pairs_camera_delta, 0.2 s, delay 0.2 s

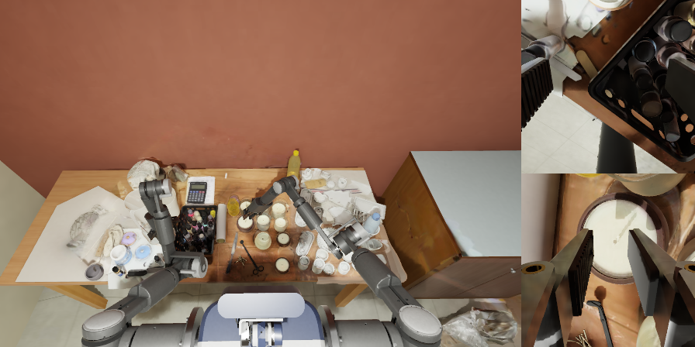R -66 221 1332, -42 49 76, 88 4 47, 25. L -416 283 1184, 1 68 74, 75 -49 44, 74. Camera 1277, 0 -62 -79

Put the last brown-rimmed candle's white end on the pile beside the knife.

R: position x=-7 y=+13 z=+12 rotation rx=-0.2 ry=+0.5 rz=-0.5 grip=+1 | L: position x=-1 y=-2 z=+0 rotation rx=+0.1 ry=-0.1 rz=+0.0
